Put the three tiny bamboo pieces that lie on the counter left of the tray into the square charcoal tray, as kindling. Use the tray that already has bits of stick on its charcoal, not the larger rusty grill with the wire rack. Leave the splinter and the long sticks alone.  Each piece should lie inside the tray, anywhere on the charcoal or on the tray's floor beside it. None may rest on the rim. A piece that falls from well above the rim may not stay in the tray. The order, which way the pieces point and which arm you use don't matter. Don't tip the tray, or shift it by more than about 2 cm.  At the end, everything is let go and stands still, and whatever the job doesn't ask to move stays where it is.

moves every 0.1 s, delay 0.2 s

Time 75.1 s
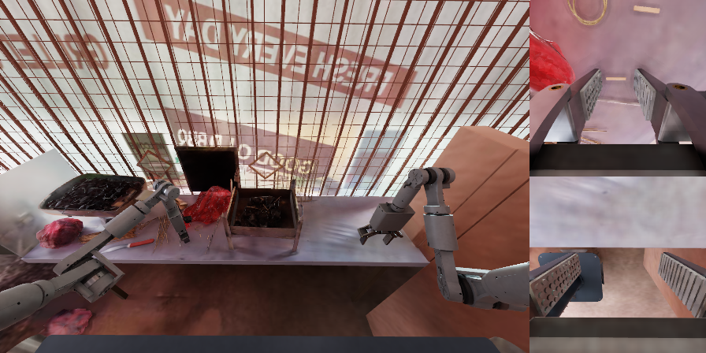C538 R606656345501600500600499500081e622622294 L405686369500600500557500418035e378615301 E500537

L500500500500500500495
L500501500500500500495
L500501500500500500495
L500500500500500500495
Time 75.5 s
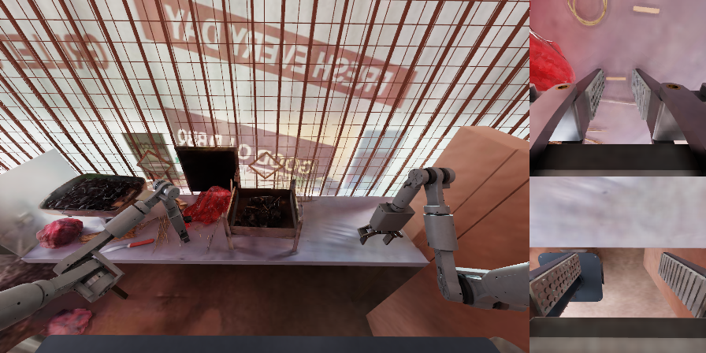C538 R606656345501600500600499500081e622622294 L405686369500600500557500418029e378615301 E500537

L499501499500500500495
L499500499500500500495
L500500500500500500495
L500500500500500500495
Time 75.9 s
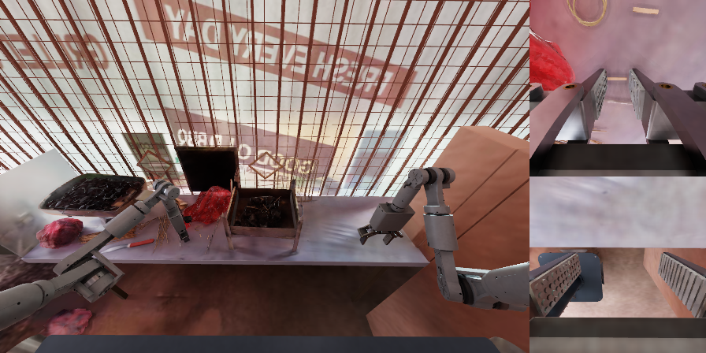C538 R606656345501600500600499500081e622622294 L405686369501600500557500418021e378615301 E500537

L500500500500500500495
L500500500500500500495
L500501500500500500507
hold
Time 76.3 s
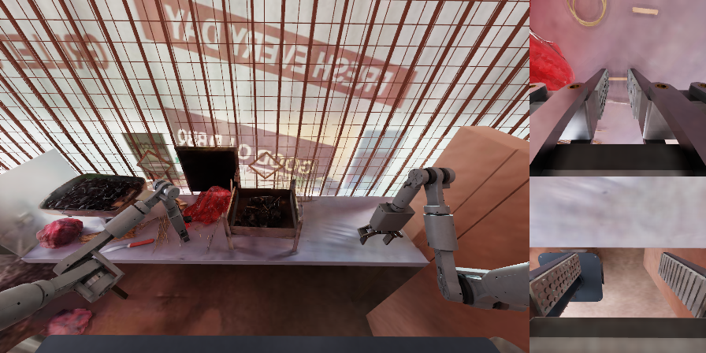C538 R606656345501600500600499500081e622622294 L405686369501600500557500418020e378615301 E500537

hold
hold
L500494500500500500509
L500487500
L502473500
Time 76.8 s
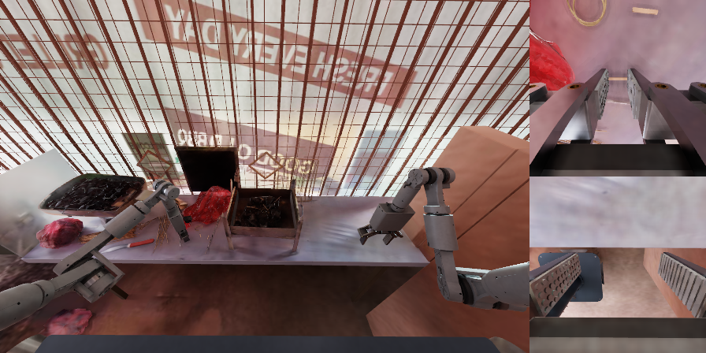C538 R606656345501600500600499500081e622622294 L405686368500600500557499418020e378615302 E500537

L503460501501499499500
L507450504503498498500
L510445504504497497500
L516444504504497496500
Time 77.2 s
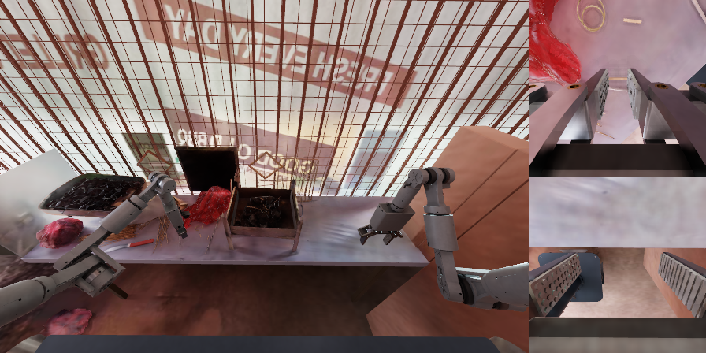C538 R606656345501600500600499500081e622622294 L406671367501600500558499419020e378613305 E500537

L520444504504497496500
L526446505504497497500
L530449505504497497500
L536452506504498496500
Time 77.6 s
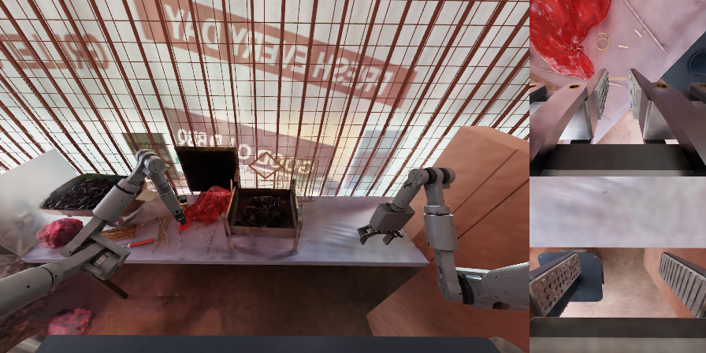C538 R606656345501600500600499500081e622622294 L412647369505600506564501423020e382608312 E500537

L540455506504498496500
L546460506504498496500
L549464506504498496500
L552470506504497497500
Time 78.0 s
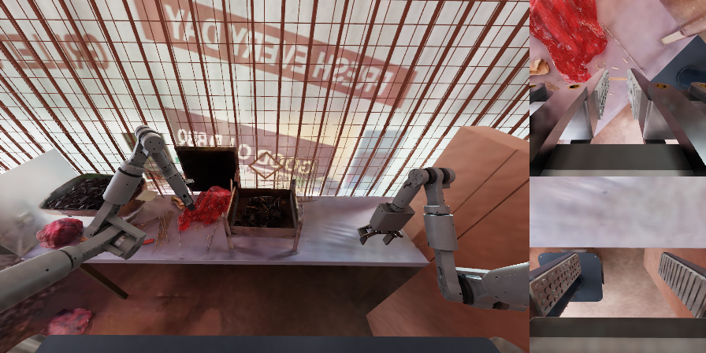C538 R606656345501600500600499500081e622622294 L429629371510599511567502426020e394601321 E500537

L555475506504497497500
L558482505504498497500
L559488505504498497500
L559496505503498497500
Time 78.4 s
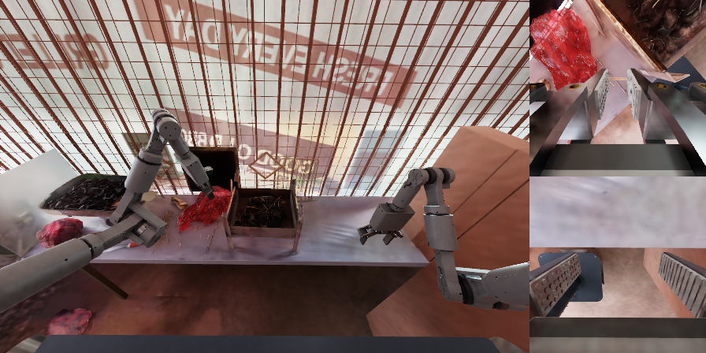C538 R606656345501600500600499500081e622622294 L451618374514597518570503429020e409595326 E500537

L559501505503498497500e523491501
L557509505504497497500e517494499
L553516505504497497500
L550527503503498497500
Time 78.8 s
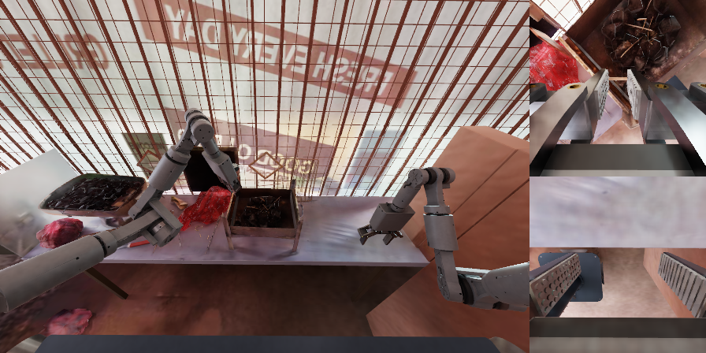C538 R606656345501600500600499500081e622622294 L476618377518595524574503433020e421593326 E500537

L546535503503498497500
L534541501e501508494
L525544499500499500500e494505497
L511538502
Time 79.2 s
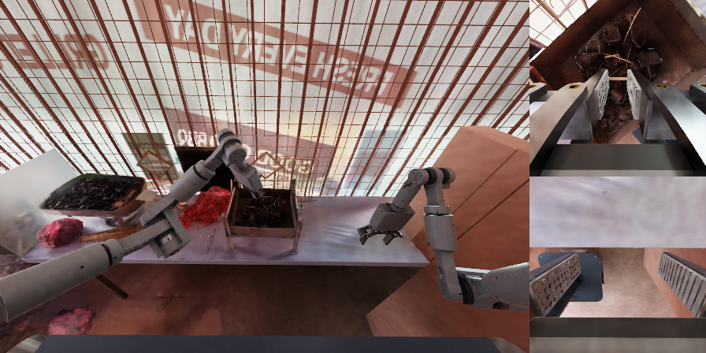C538 R606656345501600500600499500081e622622294 L498631377523593528575501434020e427595322 E500537

L505532500
L502521499
L501514498e487497506
L501506499500500500520e488494508
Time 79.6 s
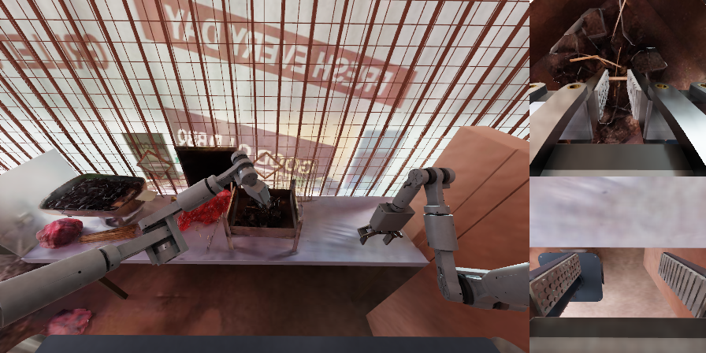C538 R606656345501600500600499500081e622622294 L499645379521593529577503436020e426597321 E500537

L497501502501500501520
L499500501500500500516
hold
hold
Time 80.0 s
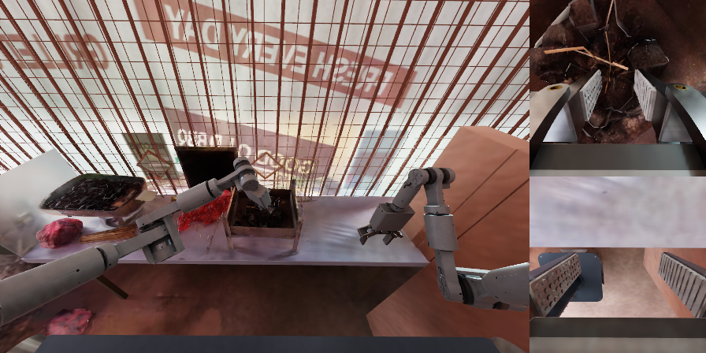C538 R606656345501600500600499500081e622622294 L500647378521593529576502435039e424597321 E500537

hold
hold
hold
hold
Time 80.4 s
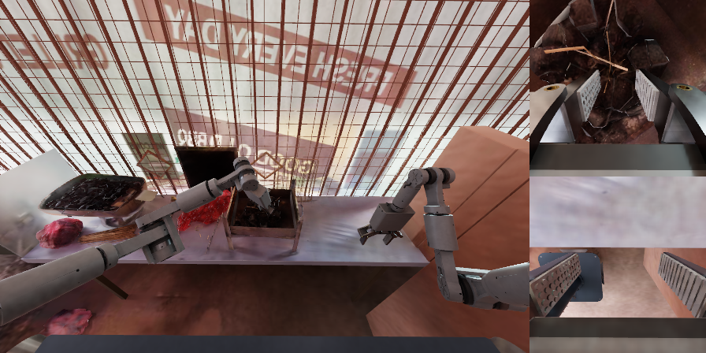C538 R606656345501600500600499500081e622622294 L500647378521593528576502435039e424596322 E500537

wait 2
L500492500
L500483499
L495466500500501501500
L489452500498503502500e492467524
L480447501498504502500e485463527
L469448502499504503500
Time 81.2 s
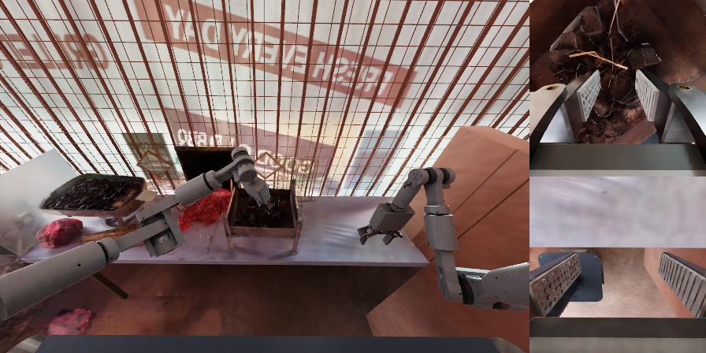C538 R606656345501600500600499500081e622622294 L498634377521595525575501434039e423590326 E500537

L461457499497504503500
L454465499497504503500
L447478499497504503500
L444487498497504503500
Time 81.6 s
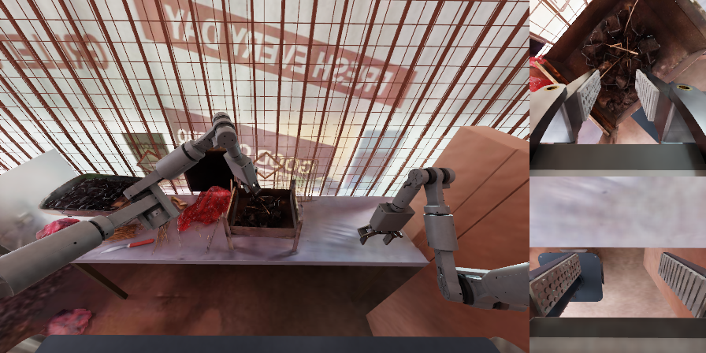C538 R606656345501600500600499500081e622622294 L482616376517597520570503429039e414580334 E500537

L443500497497503503500
L443509497497504503500
L444521496497504503500
L447528497497503503500
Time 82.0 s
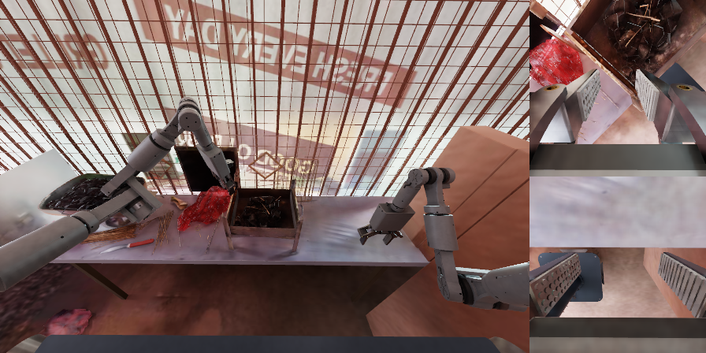C538 R606656345501600500600499500081e622622294 L458615375514598515565503424039e399580334 E500537

L452536496496503504500
L455541496496504504500
L462547496496504504500
L466551496496503504500
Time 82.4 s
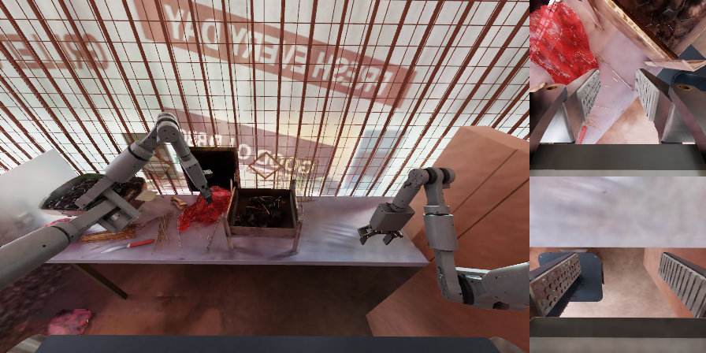C538 R606656345501600500600499500081e622622294 L438629373510599509560502420039e384587329 E500537

L472554496496504504500
L475555497496504504500
L481557496496504504500
L485558496496504504500
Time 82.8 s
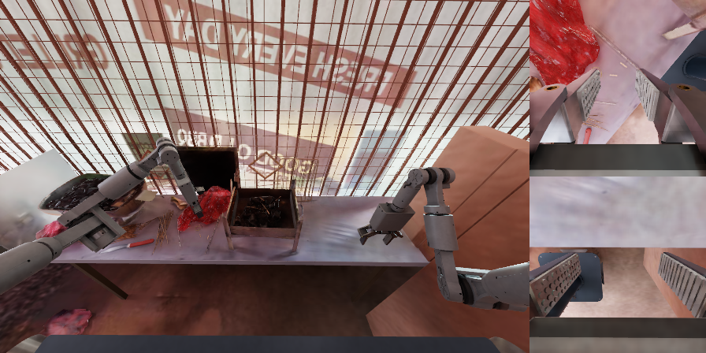C538 R606656345501600500600499500081e622622294 L427650373505600504554501416039e376595321 E500537

L489555497497502503500
L493551497498501502500
L496541497e507516488
L498533497e507514489
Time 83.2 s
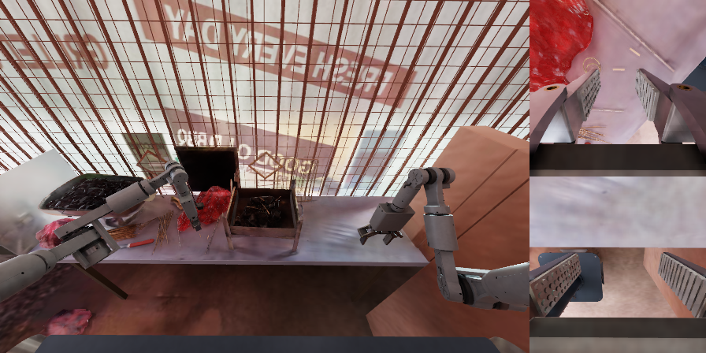C538 R606656345501600500600499500081e622622294 L421673373500600501551501414039e375601316 E500537

L500522498
L500514498
L500506500
hold
